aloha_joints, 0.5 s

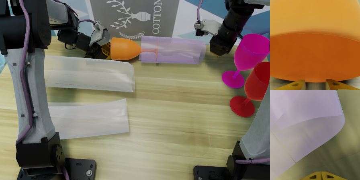R joints -2 116 87 -53 -1 -60, 413 -241 58, 14 2 -99, 84 -53 11, 0. L joints 7 138 95 -54 57 104, 433 145 14, 4 -84 -55, -100 1 -9, 19. Camera -82 1 551, 54 6 -84, 6 -100 -3
[0.126, 2.409, 1.667, -0.944, 0.988, 1.822, 0.20, -0.032, 2.025, 1.526, -0.930, -0.023, -1.044, 0.00]

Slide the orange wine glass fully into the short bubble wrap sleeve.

[0.010, 2.385, 1.556, -0.648, 1.207, 1.578, 0.20, -0.017, 2.033, 1.517, -0.919, -0.029, -1.039, 0.00]
